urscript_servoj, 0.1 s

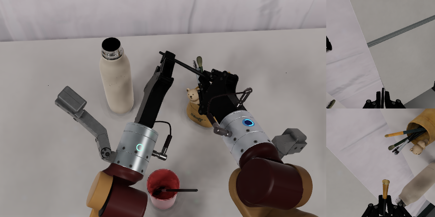R joints 22 6 -28 -108 123 -44 -39, 574 -56 231, 93 19 -32, -37 53 -77, 6. L joints -17 7 23 -92 -81 -2 -1, 602 10 263, 88 -41 23, -36 -28 89, 7. Camera 168 60 782, 53 -5 -85, -9 -100 0
servoj([0.3871, 0.1062, -0.4916, -1.8910, 2.1542, -0.7627, -0.6802]) # right
rq_move(233) # right
servoj([-0.3018, 0.1275, 0.4066, -1.6049, -1.4121, -0.0411, -0.0215]) # left
rq_move(229) # left

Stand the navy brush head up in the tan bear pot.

servoj([0.3820, 0.1100, -0.4871, -1.8940, 2.1546, -0.7612, -0.6828]) # right
rq_move(255) # right
servoj([-0.3057, 0.1628, 0.4315, -1.6159, -1.4438, -0.0662, -0.0176]) # left
rq_move(163) # left
